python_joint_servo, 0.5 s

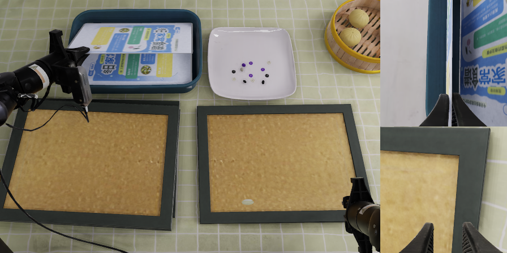R joints -14 55 -22 -2 40 74, 176 -345 74, 35 -9 -93, -94 -10 -34, 20. L joints 8 110 -71 87 -36 8, 519 255 145, 76 -46 -45, -52 -2 -86, 1. Camera 3 -7 866, 41 1 -91, 2 -100 0
right.servo_j([-0.240, 0.953, -0.389, -0.040, 0.706, 1.298])
right.gripper.move(0.020)
left.servo_j([0.147, 1.916, -1.236, 1.519, -0.636, 0.132])
left.gripper.move(0.001)

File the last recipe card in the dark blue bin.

left.servo_j([0.143, 1.937, -1.213, 1.509, -0.617, 0.150])
left.gripper.move(0.015)
